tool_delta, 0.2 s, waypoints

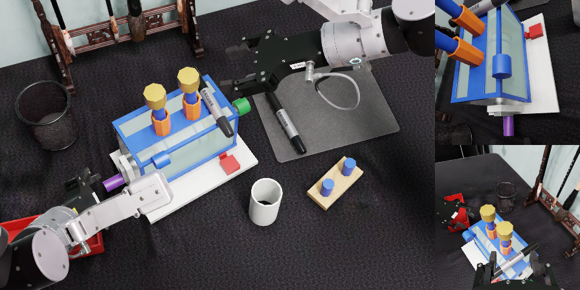R 24 610 453, -85 51 12, 14 -1 99, 48. L -181 769 332, 14 74 66, 43 55 -71, 41. Camera 840, 0 88 48, 100 0 0

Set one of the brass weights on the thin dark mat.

R501499501500500500499 L500501501500500500499
